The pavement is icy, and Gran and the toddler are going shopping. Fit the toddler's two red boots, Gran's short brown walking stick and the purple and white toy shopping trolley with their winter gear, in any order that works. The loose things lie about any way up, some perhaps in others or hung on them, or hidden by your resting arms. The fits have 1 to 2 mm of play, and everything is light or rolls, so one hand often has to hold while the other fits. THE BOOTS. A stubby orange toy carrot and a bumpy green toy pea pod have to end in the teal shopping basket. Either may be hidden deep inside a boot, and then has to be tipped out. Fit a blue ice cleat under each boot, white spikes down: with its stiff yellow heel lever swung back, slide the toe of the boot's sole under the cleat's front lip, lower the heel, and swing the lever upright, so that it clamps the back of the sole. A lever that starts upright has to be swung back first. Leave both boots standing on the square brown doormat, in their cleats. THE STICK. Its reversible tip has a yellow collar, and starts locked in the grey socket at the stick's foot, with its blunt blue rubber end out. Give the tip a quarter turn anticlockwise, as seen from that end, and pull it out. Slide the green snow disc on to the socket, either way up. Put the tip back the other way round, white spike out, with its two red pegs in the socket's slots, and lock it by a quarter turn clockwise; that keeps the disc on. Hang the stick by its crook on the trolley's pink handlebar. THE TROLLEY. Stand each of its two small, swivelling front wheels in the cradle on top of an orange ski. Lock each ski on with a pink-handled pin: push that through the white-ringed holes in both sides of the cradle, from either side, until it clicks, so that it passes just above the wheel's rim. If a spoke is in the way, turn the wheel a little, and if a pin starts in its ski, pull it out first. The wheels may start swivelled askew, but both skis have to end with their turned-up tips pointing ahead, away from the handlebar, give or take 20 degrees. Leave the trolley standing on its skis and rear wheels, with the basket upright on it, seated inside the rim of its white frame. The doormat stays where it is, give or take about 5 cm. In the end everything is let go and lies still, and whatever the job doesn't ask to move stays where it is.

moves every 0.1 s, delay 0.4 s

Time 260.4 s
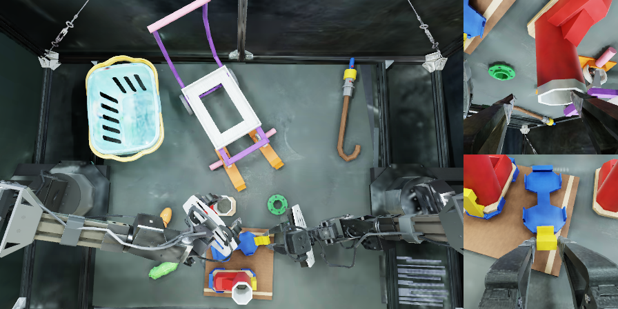C581 R524704223416550478475499597022 L502689245537589526431508572058

L487521504500497507500
L487520504500497507500
L484509501500498507500
L481499497500498507500
L479490494500498506500
L482480490501500504500
L485474489
L488471489502502501500
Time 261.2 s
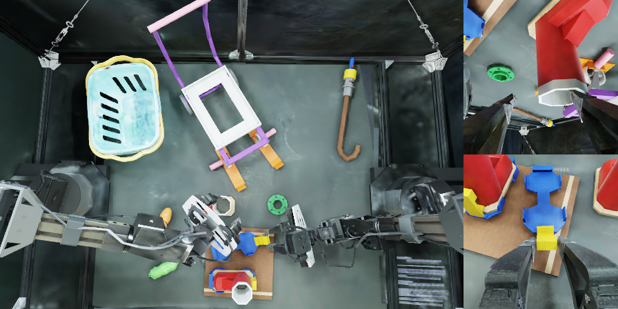C581 R524704223416550478475499597022 L500689245533591526429506570058

L492481492
L496491495
L498498496
L499501497
